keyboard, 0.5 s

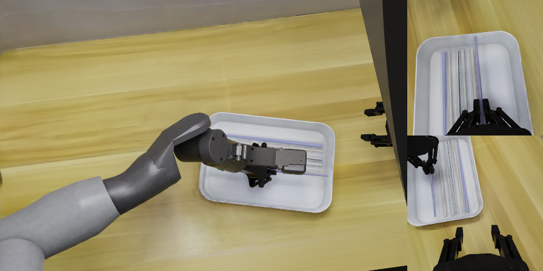R 324 951 265, -64 75 14, 22 2 97, 44. L 143 1036 192, 59 81 -1, -11 7 -99, 6. Camera 1100, 0 97 25, 100 0 0

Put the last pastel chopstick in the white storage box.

R> f1 L> f35 x6
